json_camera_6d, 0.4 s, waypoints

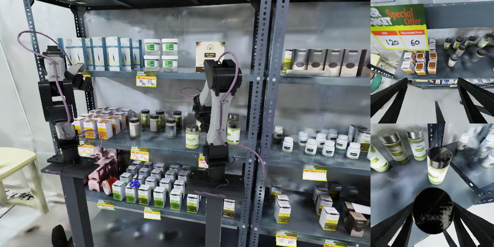R 164 35 1114, 52 41 75, 76 19 -62, 65. L -489 -168 1064, 19 26 95, 97 10 -22, 90. Camera 477, 0 -95 -31
{"right": {"position": [0.164, 0.035, 1.114], "rotation": [0.395, -0.894, 0.210, 0.758, 0.189, -0.625], "gripper": 0.065}, "left": {"position": [-0.489, -0.168, 1.064], "rotation": [0.146, -0.961, 0.233, 0.972, 0.095, -0.217], "gripper": 0.090}}

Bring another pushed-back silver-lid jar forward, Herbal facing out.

{"right": {"position": [0.153, 0.008, 1.113], "rotation": [0.309, -0.908, 0.283, 0.857, 0.137, -0.497], "gripper": 0.051}, "left": {"position": [-0.489, -0.168, 1.064], "rotation": [0.146, -0.962, 0.233, 0.972, 0.095, -0.217], "gripper": 0.090}}
